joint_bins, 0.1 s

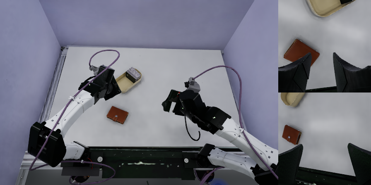R joints 46 55 52 -39 22 46, 219 -128 202, 75 26 -61, 2 -93 -37, 86. L joints -25 77 61 -37 -5 -49, 306 150 158, 60 -17 -78, 29 -86 41, 41. Camera -165 54 957, 51 -3 -86, 1 -100 4

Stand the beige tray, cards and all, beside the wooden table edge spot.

128 128 128 128 128 128 255 129 158 158 107 125 117 117
